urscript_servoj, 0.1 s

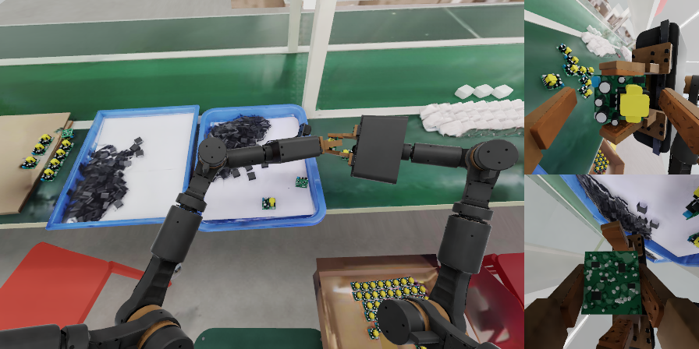R joints 148 -111 102 92 43 -94 -87, 591 -167 148, 38 89 -26, -82 18 -55, 31. L joints -122 -132 108 -80 -36 57 13, 589 -159 145, 27 -96 -10, -57 -25 78, 59. Base. Head 0 55. Camera 190 -2 596, 57 0 -82, 0 -100 0
servoj([2.5770, -1.9290, 1.7881, 1.6122, 0.7562, -1.6329, -1.5181]) # right
rq_move(144) # right
servoj([-2.1234, -2.3036, 1.8876, -1.3886, -0.6304, 0.9977, 0.2219]) # left
rq_move(46) # left
set_base([0.000, 0.000, 0.0000])
set_head([0.0005, 0.9603])

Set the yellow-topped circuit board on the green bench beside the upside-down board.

servoj([2.5776, -1.9221, 1.7831, 1.6126, 0.7519, -1.6438, -1.5182]) # right
rq_move(184) # right
servoj([-2.1229, -2.3036, 1.8876, -1.3986, -0.6305, 1.0016, 0.2219]) # left
rq_move(52) # left
set_base([0.000, 0.000, -0.0007])
set_head([0.0000, 0.9587])
